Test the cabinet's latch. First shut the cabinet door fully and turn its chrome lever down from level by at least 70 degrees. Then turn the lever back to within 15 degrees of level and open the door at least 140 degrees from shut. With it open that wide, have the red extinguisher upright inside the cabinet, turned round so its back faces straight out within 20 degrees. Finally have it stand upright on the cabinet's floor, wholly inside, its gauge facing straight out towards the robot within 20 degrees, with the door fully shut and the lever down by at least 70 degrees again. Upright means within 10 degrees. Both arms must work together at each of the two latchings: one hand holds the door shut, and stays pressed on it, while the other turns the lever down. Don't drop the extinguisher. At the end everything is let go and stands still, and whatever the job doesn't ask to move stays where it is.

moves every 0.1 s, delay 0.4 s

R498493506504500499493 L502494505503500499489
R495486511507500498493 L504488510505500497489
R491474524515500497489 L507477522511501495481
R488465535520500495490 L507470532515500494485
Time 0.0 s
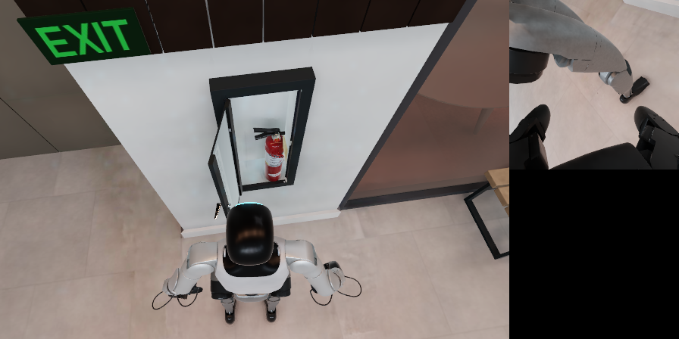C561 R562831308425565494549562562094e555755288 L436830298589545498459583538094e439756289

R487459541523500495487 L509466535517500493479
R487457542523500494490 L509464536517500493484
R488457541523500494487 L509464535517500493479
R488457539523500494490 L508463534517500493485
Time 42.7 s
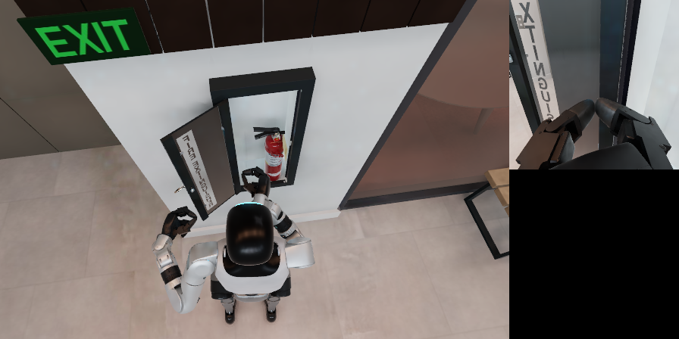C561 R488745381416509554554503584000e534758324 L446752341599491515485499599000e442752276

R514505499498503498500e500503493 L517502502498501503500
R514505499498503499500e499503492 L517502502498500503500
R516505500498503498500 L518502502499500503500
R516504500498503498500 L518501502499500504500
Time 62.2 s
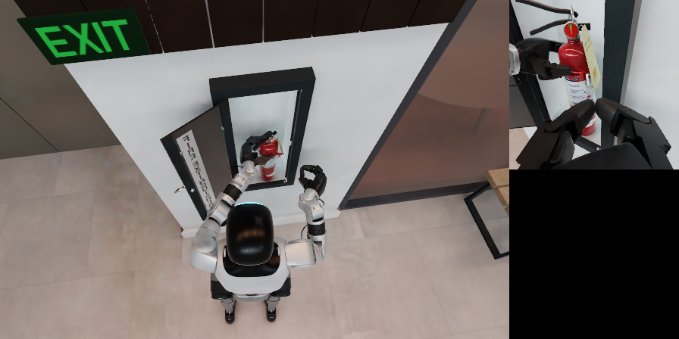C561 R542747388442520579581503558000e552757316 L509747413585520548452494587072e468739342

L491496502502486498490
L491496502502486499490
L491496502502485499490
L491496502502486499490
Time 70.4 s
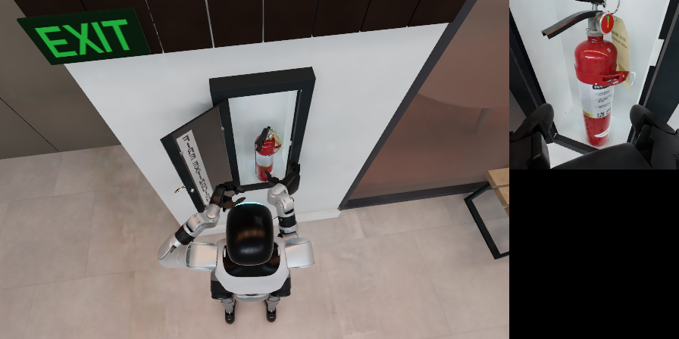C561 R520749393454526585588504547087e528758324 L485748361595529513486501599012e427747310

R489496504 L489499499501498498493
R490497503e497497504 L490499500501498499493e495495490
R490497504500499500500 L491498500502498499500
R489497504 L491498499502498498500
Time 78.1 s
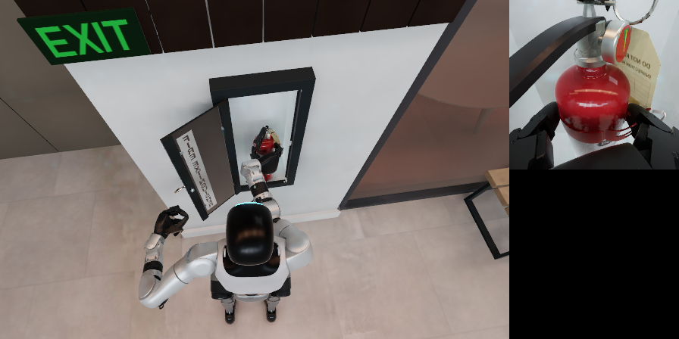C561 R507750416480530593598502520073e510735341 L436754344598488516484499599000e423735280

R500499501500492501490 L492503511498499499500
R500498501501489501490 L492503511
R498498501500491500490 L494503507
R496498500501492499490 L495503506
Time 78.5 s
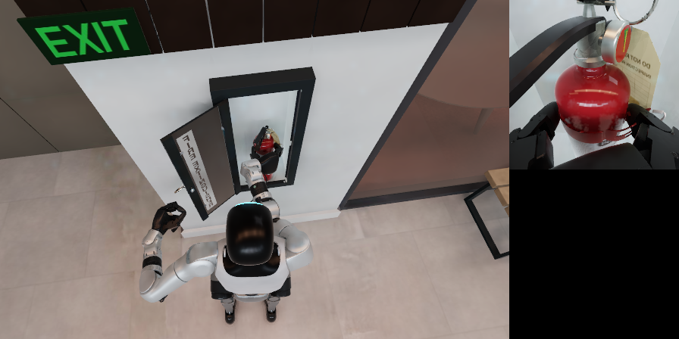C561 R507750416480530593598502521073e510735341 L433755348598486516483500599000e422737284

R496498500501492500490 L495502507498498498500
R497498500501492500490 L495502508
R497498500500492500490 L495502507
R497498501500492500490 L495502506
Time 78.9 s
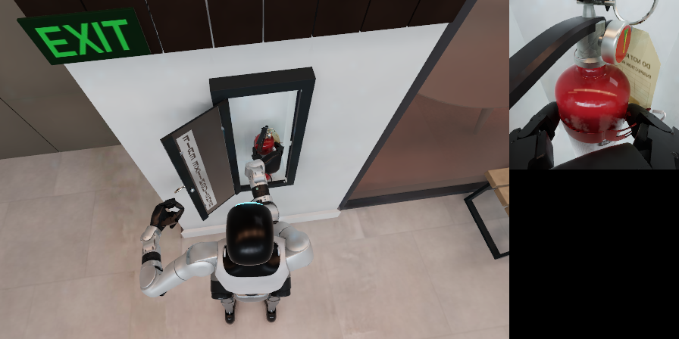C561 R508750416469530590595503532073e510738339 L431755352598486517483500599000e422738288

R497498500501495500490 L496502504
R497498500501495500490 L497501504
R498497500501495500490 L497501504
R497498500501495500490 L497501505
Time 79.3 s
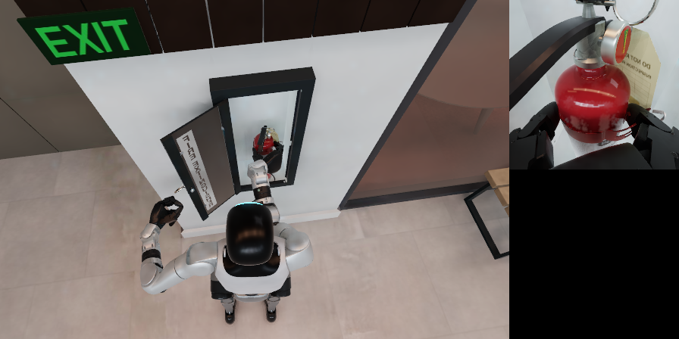C561 R507750416461530587592503540073e510740338 L430755354597486518482501598000e422739290

R498498500501495500490 L497501505
R498497501501496500490 L497501504
R498498501501496500490 L497502503
R498498500501497500490 L498502503
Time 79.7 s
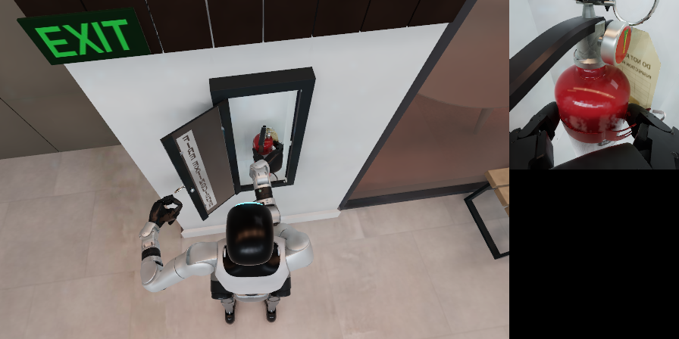C561 R507750416458530585590503544073e511741338 L429755355597485518482501598000e422739291

R498497500501497500490 L498501503
R499498500501497500490 L498501503
R499497500501497501490 L498501503
R499498500501497501490 L498501503
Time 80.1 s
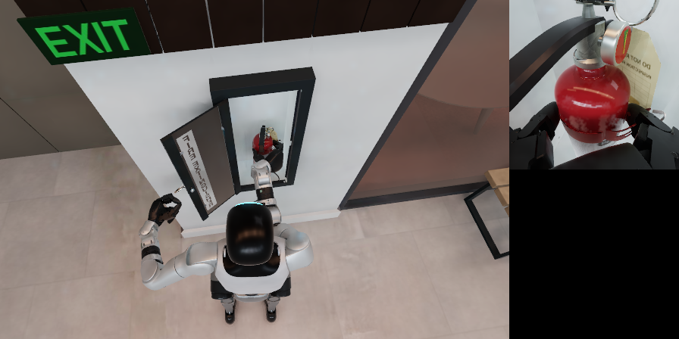C561 R507750416454530583588503547073e512741338 L428756357597485518482501598000e422740293

R499498501 L499502502
R498497501501492500490 L499502501
R497498501501486500490
R496497501501482501490
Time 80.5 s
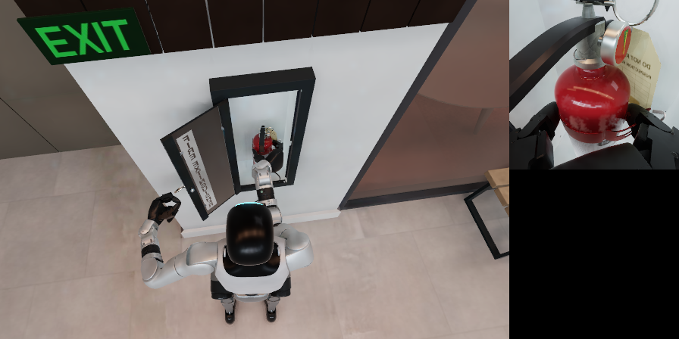C561 R507750416452530582587503550073e513742338 L428755358597485518482501598000e422740294

R496497501501482501490
R497497500501488501490
R497497500501488501490
R499497501501486501490
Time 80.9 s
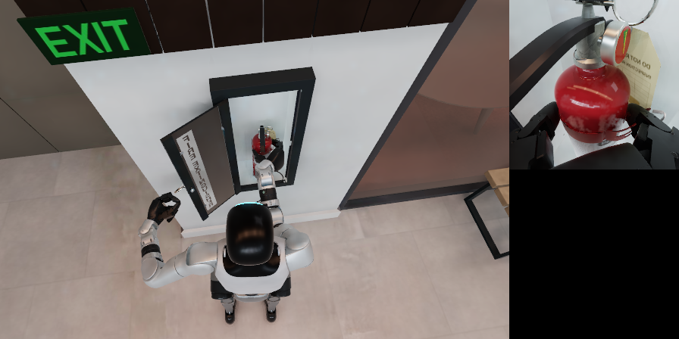C561 R506750416439530573577503563073e516743338 L427756358597485519481502598000e422740294

R497497501501488501490
R498497500501494502525
R502497501501499502525
R501497501501499502518
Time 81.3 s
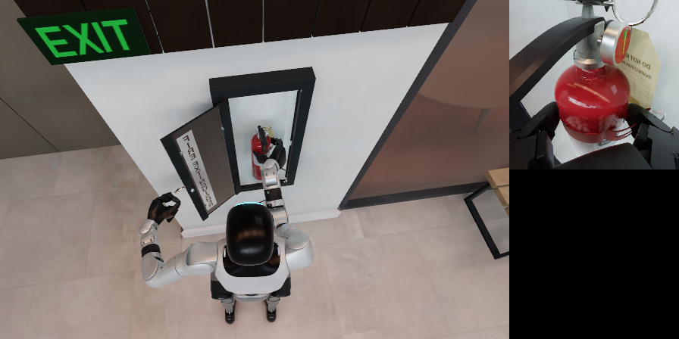C561 R505750416429530564568503573072e519744339 L427756358597485519481502598000e422740294

R504503500498501501513
R504505499498501500509
R505505499498502500507
R505505499498502500506
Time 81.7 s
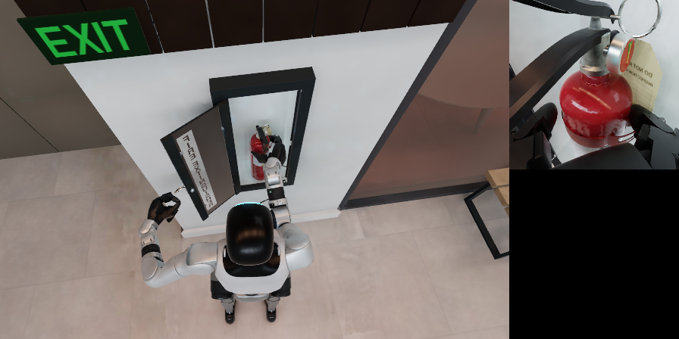C561 R503748416425527560563502578085e521744340 L427756358597485519482502598000e422740294

R504504500498501500505
R503503500499501500505
R501503500
hold
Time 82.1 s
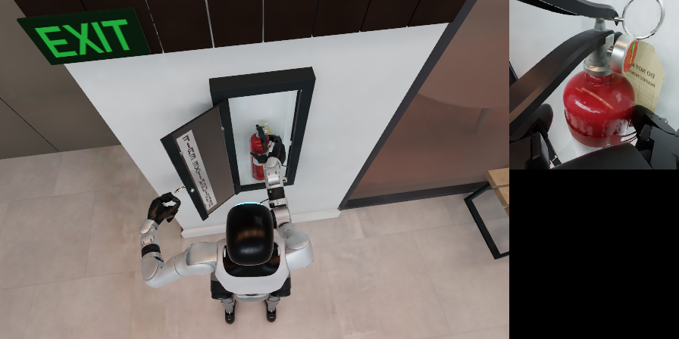C561 R504748416425528560563503577088e521744340 L427756358597485519482502598000e422740294

hold
hold
hold
hold
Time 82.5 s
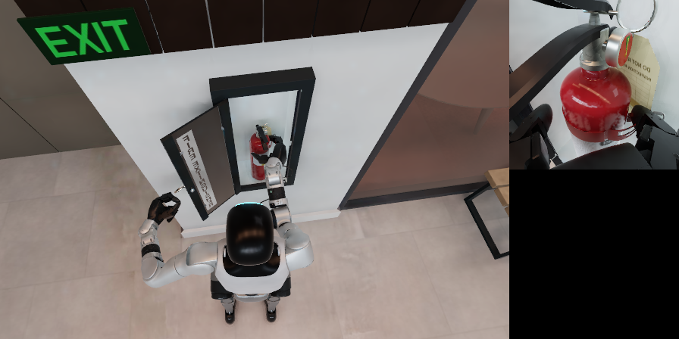C561 R504749416426528560564503577088e521744340 L427756358597485519482502598000e422740294

hold
R499500500500507500500
R498500501500513500500
R498500501500517499500
R501498503500519498500
R501498503500520498500
R500498503501520498500
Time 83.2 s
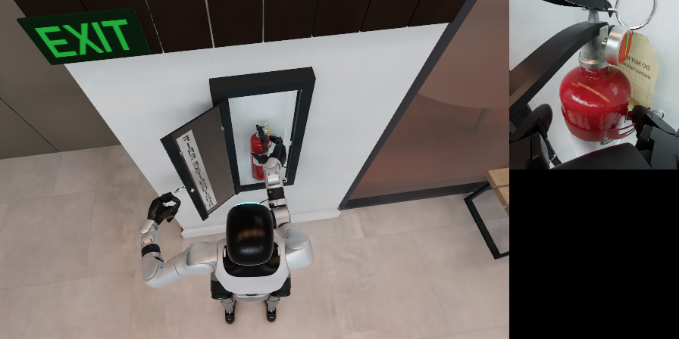C561 R503750416431528567570505571088e518743339 L427756358597485519482502598000e422740294

R500499502501520498500
R499499502500519498500
R498500502500519499500
R496501501500519500500
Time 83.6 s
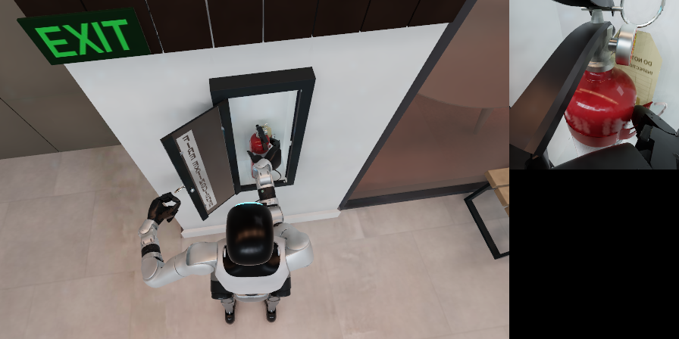C561 R502749417446529579583504555088e512740339 L427756358597485519482502598000e422740294

R497503500500512500460
R498504499499505500460
R498504499499500500470
R495502499499498500480
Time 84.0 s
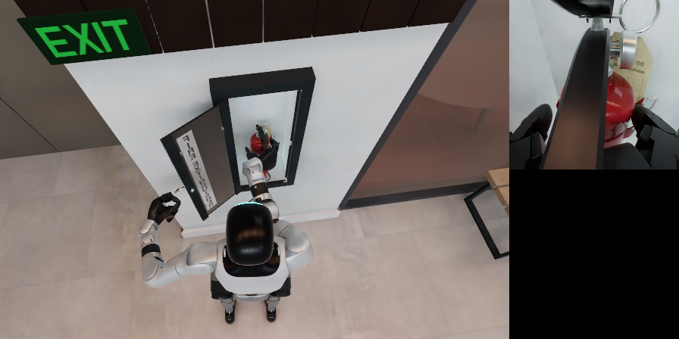C561 R502748418467528590594502534089e509734341 L427756358597485519482502598000e422740294

R495502499499498500479
R496501499499498500479
R495501499499490500490
R495501499499483500490
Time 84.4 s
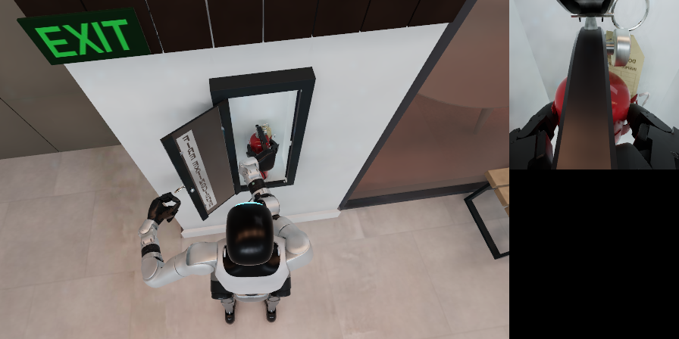C561 R503749418473528592596502527074e510731343 L427756358597485519482502598000e422740294

R495500499499478500490
R495500499499477499490
R495500499499477499490
R495500499500477499490
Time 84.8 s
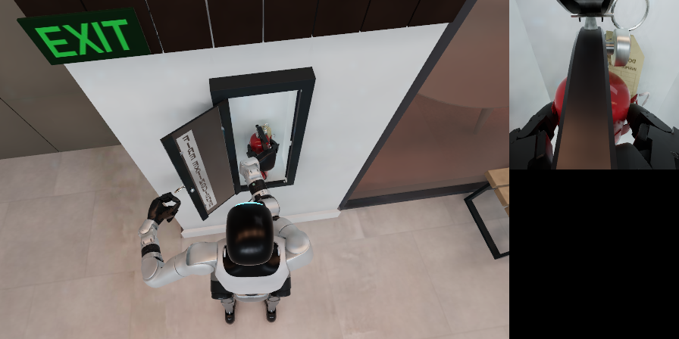C561 R503749418466527590594503535074e510734342 L427756358597485519482502598000e422740294

R495501498500477499490
R495501498500477499490
R495501498499478499490
R495500498499478499490
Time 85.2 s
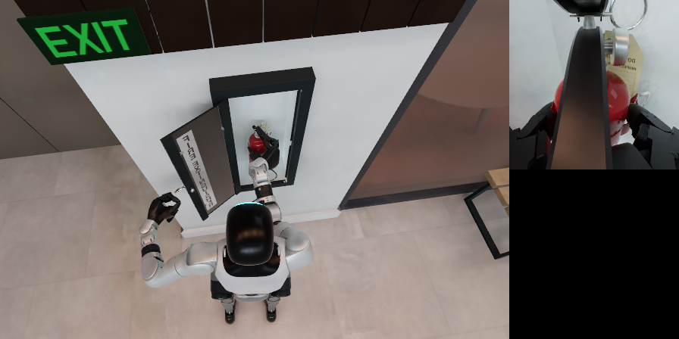C561 R502749418440527575579503562074e514740340 L427756358597485519482502598000e422740294

R496500498500478499490
R496500498500478500490
R496500499501478500490
R497500500500478501490
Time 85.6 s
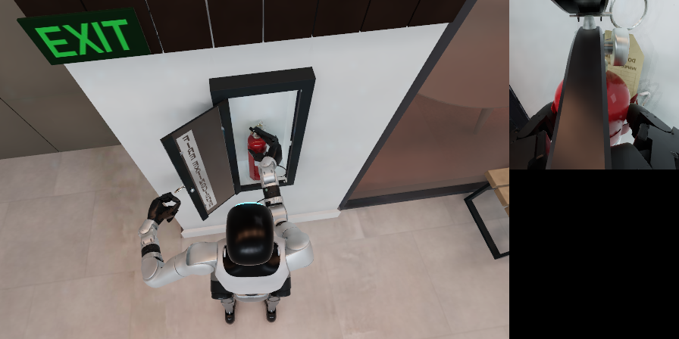C561 R500749417422528556559503581074e520742341 L427756358597485519482502598000e422740294

R497500500500478500490
R498500499500479500490
R499500499501486501490
R500500500501493501524
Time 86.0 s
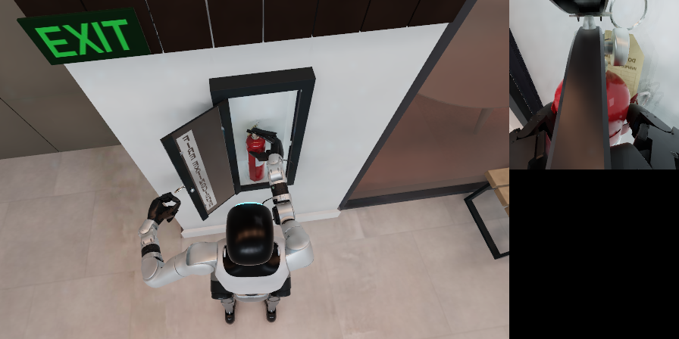C561 R499749417410528533535503594074e526740343 L427756358597485519482502598000e422740294

R501500500501498501524
R501500500500500500518
R502495502502501501512
R503495502502501501509
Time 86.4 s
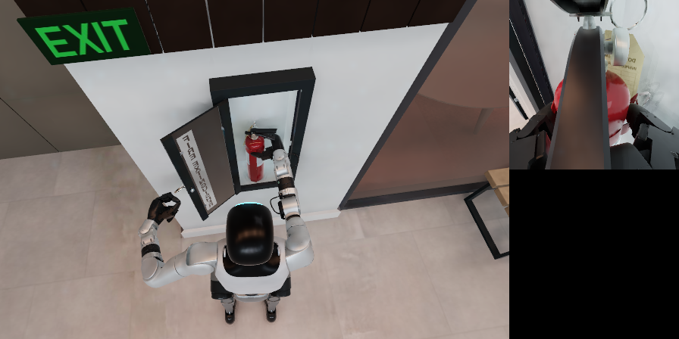C561 R498749417406528518520503598077e529737346 L427756358597485519482502598000e422740294

R503495502502501501507
R503496502502501500506
R502497502501501500505
R502499501500501500505
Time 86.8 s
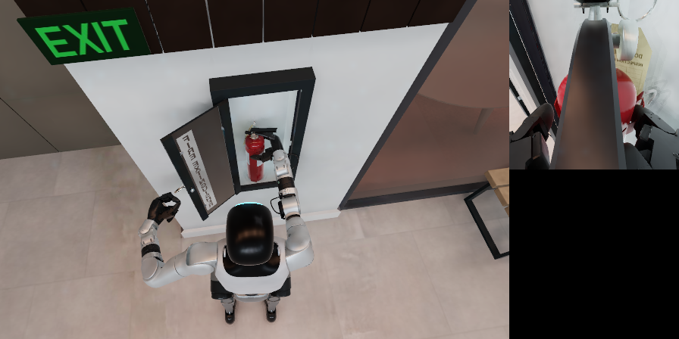C561 R498750416406528517519504598087e529737346 L427756358597485519482502598000e422740294

hold
hold
hold
hold
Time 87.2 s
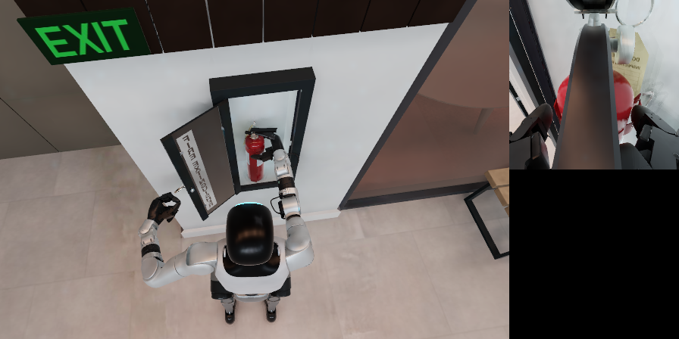C561 R498749417406528518520503598088e529737346 L427756358597485519482502598000e422740294

R499499500500505500500
R498500500500510500500
R497500499500512500500
R498501499500512499500
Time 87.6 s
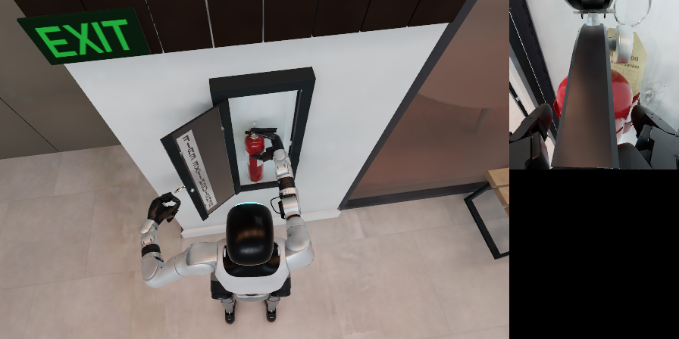C561 R499749417406528519521503598088e529737345 L427756358597485519482502598000e422740294

R499501499500512498500
R499502499499513498500
R499502499499508499500
R500502499500504499460
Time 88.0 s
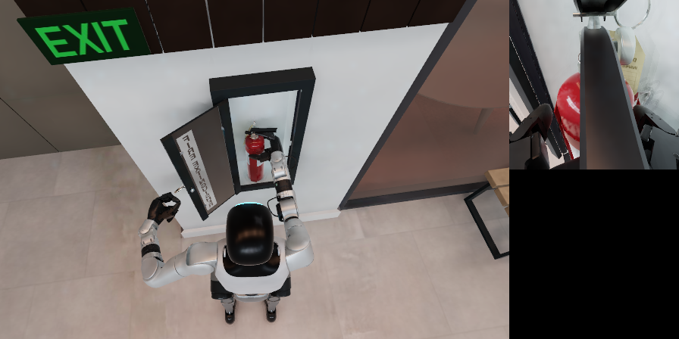C561 R497749416408527530532503595088e527739344 L427756358597485519482502598000e422740294

R499502499500501499460
R499503499500500499471
R497503499499499500479
R497503499499499499479
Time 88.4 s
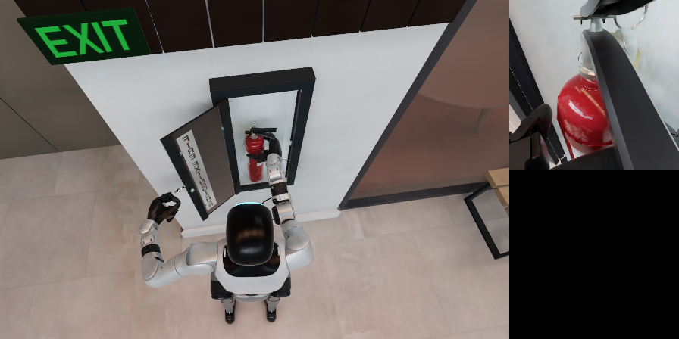C561 R498748417413527540543503590078e524741342 L427756358597485519482502598000e422740294

R497503499499499499479
R498502499499494499490
R500502500500488500490
R500502500500486500490
R501502500499486501490
R503502500499486500490
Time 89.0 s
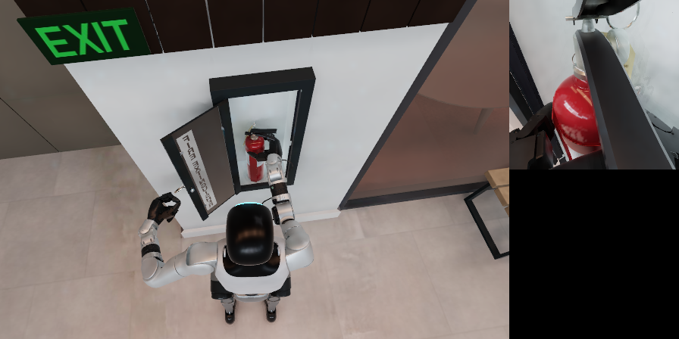C561 R498748417411528537539502592075e525740343 L427756358597485519482502598000e422740294

R504502500499488500490
R504502501500493500523
R504502501500498500523
R505501501500501501517
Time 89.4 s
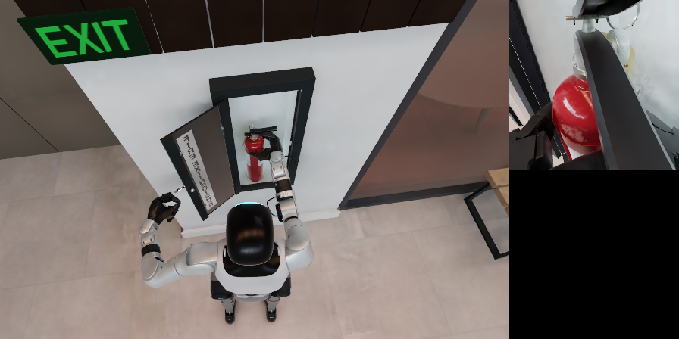C561 R497748416406528520522503598075e528738345 L427756358597485519482502598000e422740294

R503497502501501501512
R503496502501501501509
R503496502501501501507
R502496501501501501506
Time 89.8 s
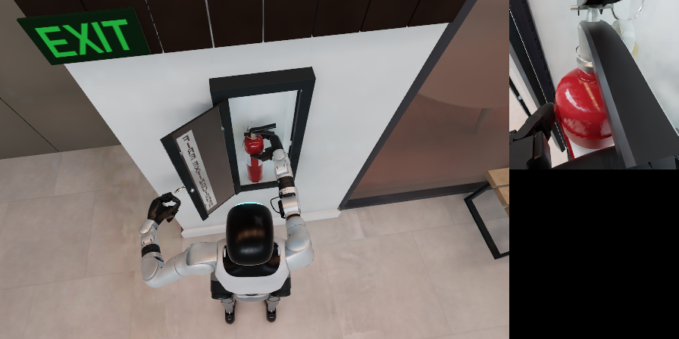C561 R498750416405529516517504598084e529736346 L427756358597485519482502598000e422740294

R501496501501500501505
R501498501500500501505
hold
hold
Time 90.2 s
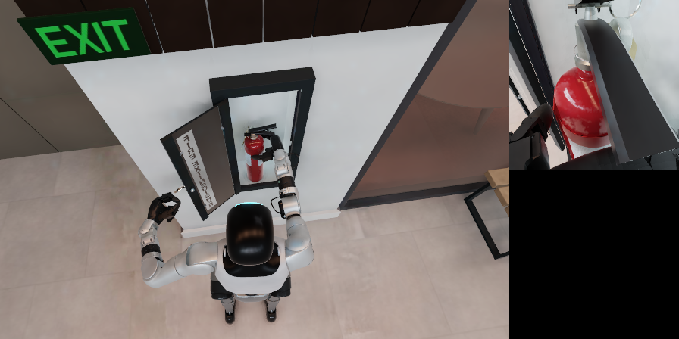C561 R498750416406529516518503598088e529736346 L427756358597485519482502598000e422740294

hold
hold
R498499499501499500500
R497499498501498500500
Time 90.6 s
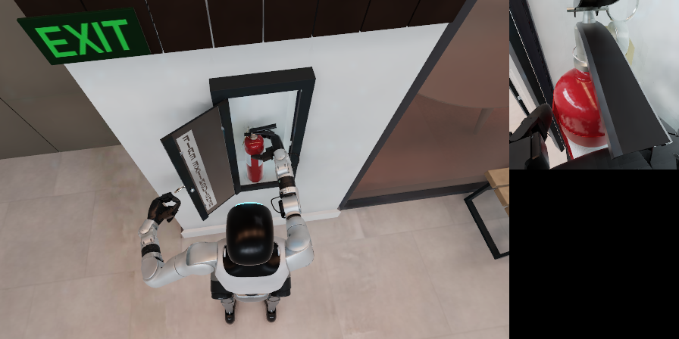C561 R498749417405528516518503598088e530736346 L427756358597485519482502598000e422740294

R496499498501497500500
R496501498500497499500
R497502498
R497502498499498499500
R497501498
R497501498500498500500
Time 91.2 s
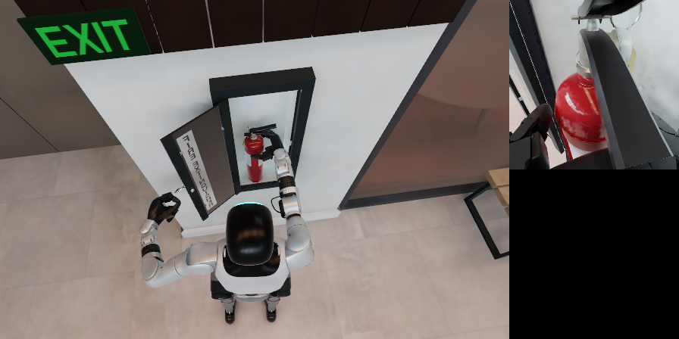C561 R497748416405527514515502599088e529736346 L427756358597485519482502598000e422740294

R498501499500499500460
R499501499500499499460
R499502499500499499470
R498502499500499500479
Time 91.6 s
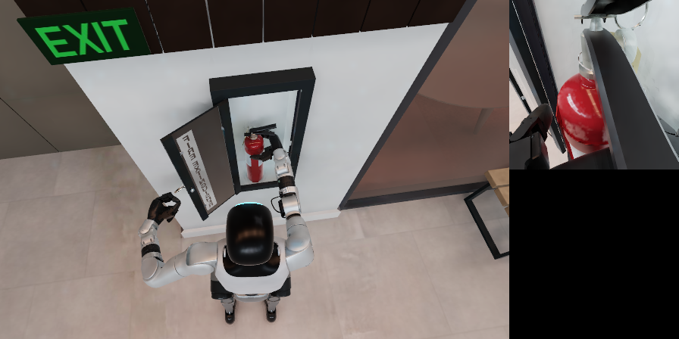C561 R497748416405527513514502599085e529735346 L427756358597485519482502598000e422740294

R499502499500499500479
R499502499499499500479
R499502500499508500490
R500502500499516500490
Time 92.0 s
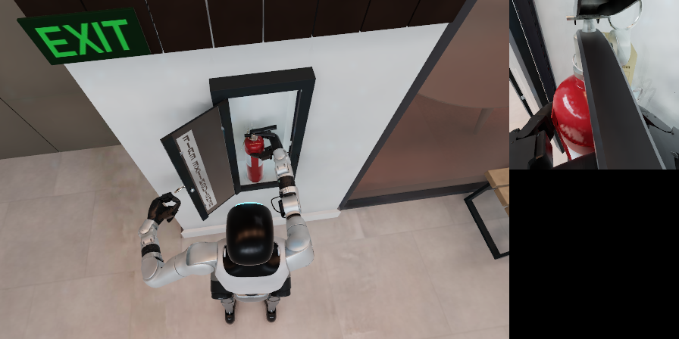C561 R497748416405527513514502599074e529736346 L427756358597485519482502598000e422740294

R502501500499522500490
R504501501499523499490
R504501501499523499490
R504502501500523499490
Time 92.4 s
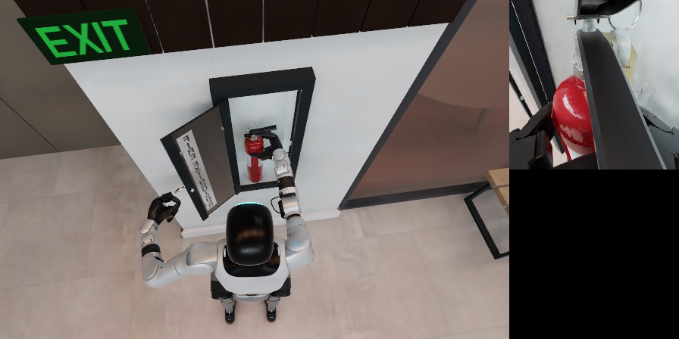C561 R497748416406527519521502598075e528737345 L427756358597485519482502598000e422740294

R506502501500524499490
R507502501499524499490
R508502501499524498490
R509502502499525498490
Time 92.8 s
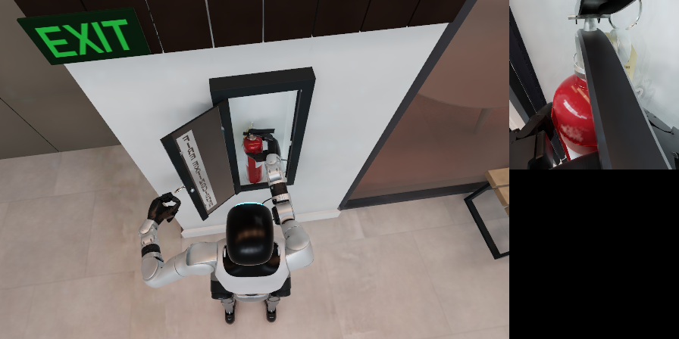C561 R495748416414527543545503589075e522741342 L427756358597485519482502598000e422740294

R509502502499525498490
R508502502499524498490
R508502501499524498490
R507503501499524498490
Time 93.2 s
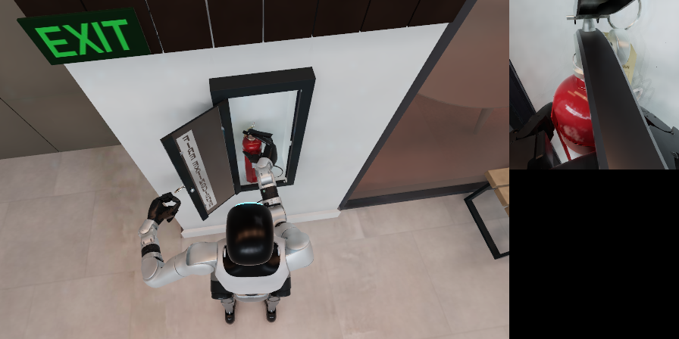C561 R495748416428527564567503574075e515741339 L427756358597485519482502598000e422740294

R506503500500524499490
R506503500500524499490
R505503499500516499523
R503503499500508499523
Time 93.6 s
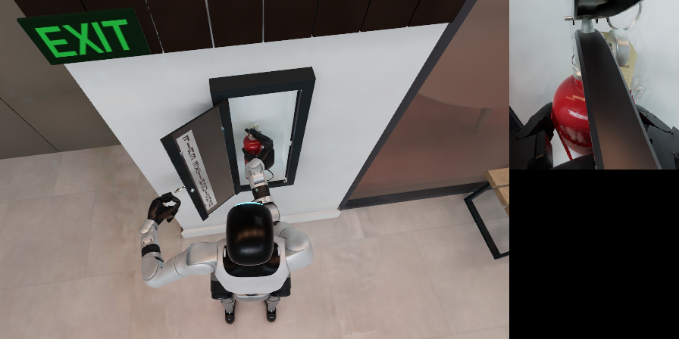C561 R496748417451528583587503550075e510736340 L427756358597485519482502598000e422740294

R503502499500503499517
R501501499500501499512
R501500500500501498509
R501500500500500498507
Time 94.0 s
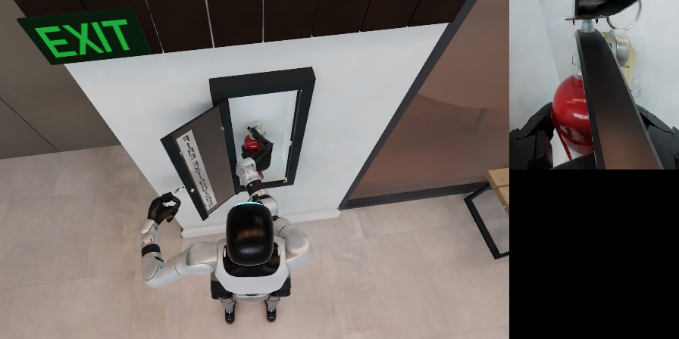C561 R497749417466528590594503535082e508731342 L427756358597485519482502598000e422740294

R500501500499500499506
R501500499500500499505
R500500500500500499505
hold
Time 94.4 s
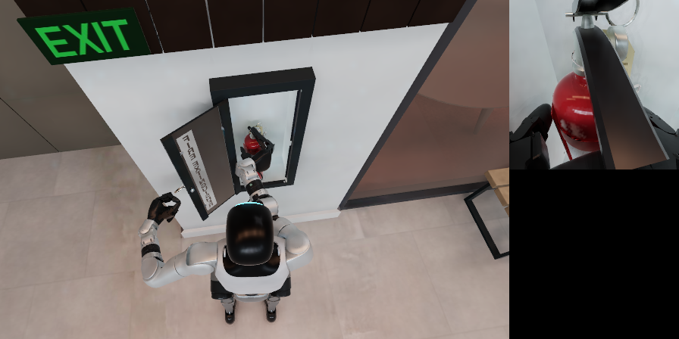C561 R498749417467528590594503534088e508730342 L427756358597485519482502598000e422740294

hold
hold
hold
hold
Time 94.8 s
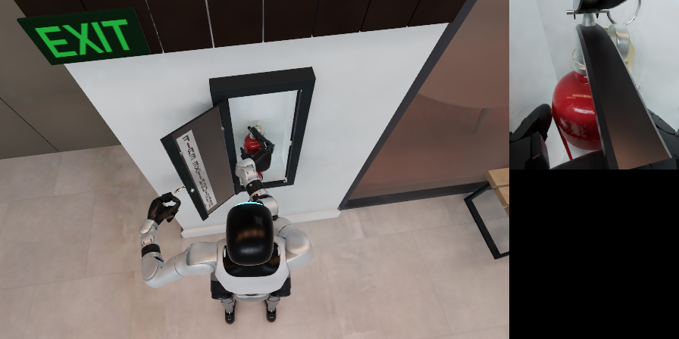C561 R498749417467529590594502534088e508730342 L427756358597485519482502598000e422740294

R501499500500492500500
R501499500500484500500
R501496500501480500500
R498492501502478499500
R497495500501477499500
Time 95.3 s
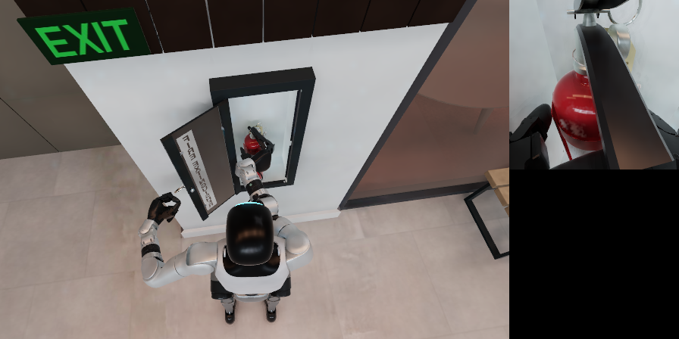C561 R498750417465529589593503536088e509732342 L427756358597485519482502598000e422740294

R497497500500477499500
R496498499500477500500
R495499498500476500500
R494500498500476500500
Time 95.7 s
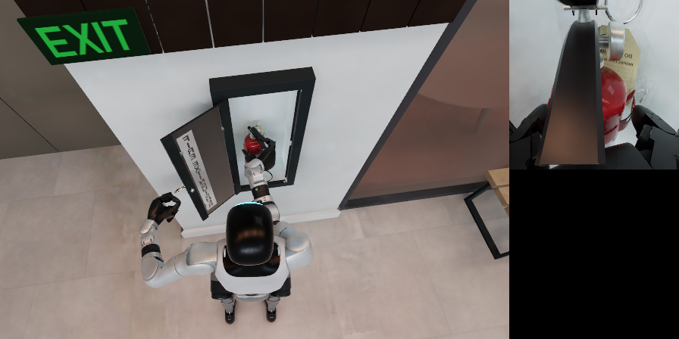C561 R499749417444528578581503558088e512739339 L427756358597485519482502598000e422740294

R494499498500476500500
R493501498499476501500
R493502498499477502500
R493502498499477502500
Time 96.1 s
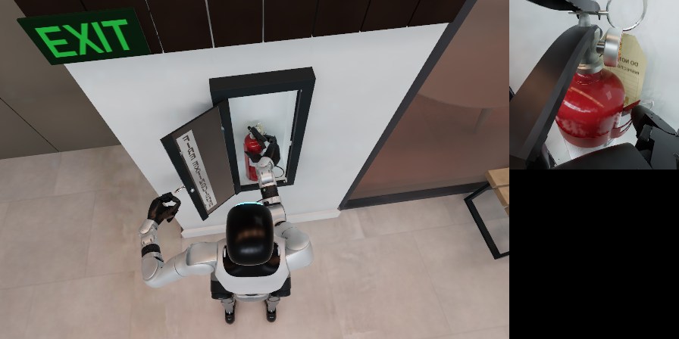C561 R499748418423529557560501580088e519741341 L427756358597485519482502598000e422740294

R494499498500476502500
R495499498500476502500
R494499498500477502500
R495500498499485503460
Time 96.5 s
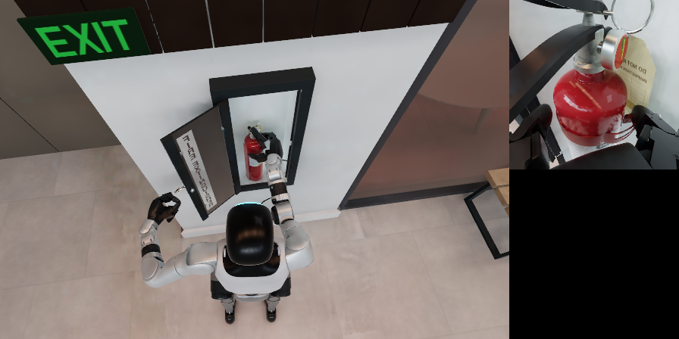C561 R498749417412529537540502592088e525740343 L427756358597485519482502598000e422740294

R497501498499493503460
R499500499500498503470
R498499499500499503479
R498499499499499502479
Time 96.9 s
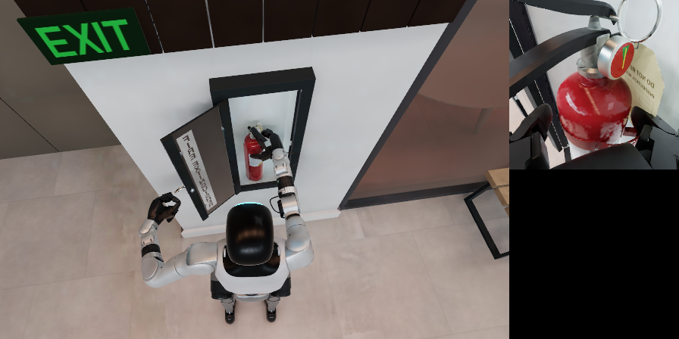C561 R497749417406530514515502599082e529735346 L427756358597485519482502598000e422740294

R499499500499499502479
R499499499499507502490
R500499499499515502490
R502498500500521501490
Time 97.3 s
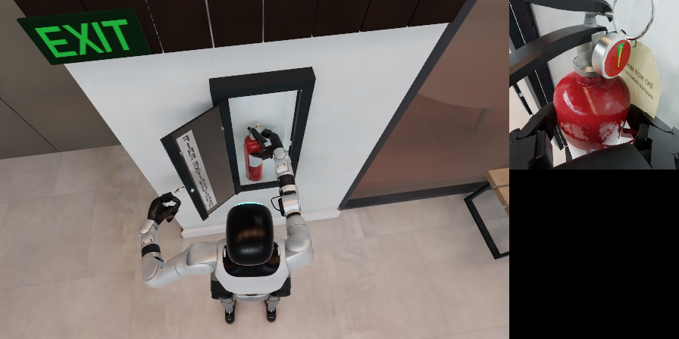C561 R497749417405529513514501599074e529734347 L427756358597485519482502598000e422740294

R501499500500522500490
R503499500500523500490
R504499501500524499490
R505499501500524499490
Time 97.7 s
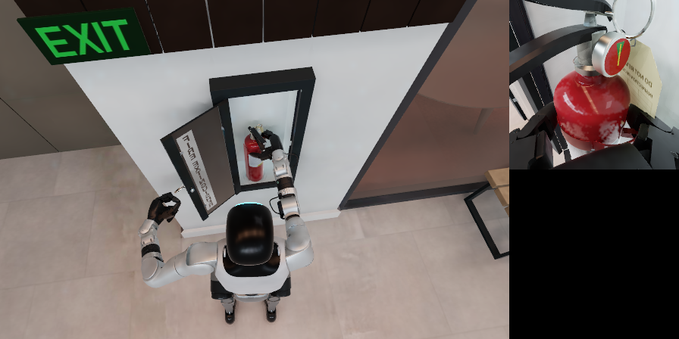C561 R497749417408527528530503595074e526738344 L427756358597485519482502598000e422740294

R507499501499524498490
R508499501500524498490
R509500501500525498490
R508499502500525498490
